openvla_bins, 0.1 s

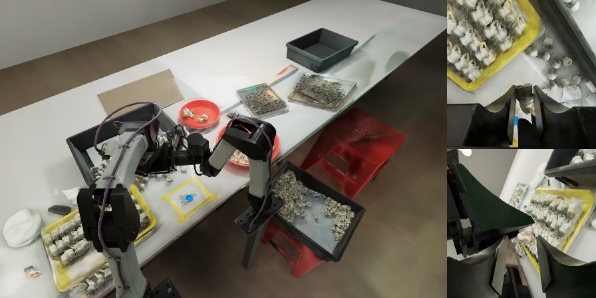R -263 76 830, -99 7 -8, -6 23 97, 39. L -301 87 821, -57 47 68, 1 -82 58, 23. Camera 837, 0 -65 -76

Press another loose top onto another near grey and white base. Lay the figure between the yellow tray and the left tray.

138 126 129 127 130 127 117 116 130 126 128 131 130 0
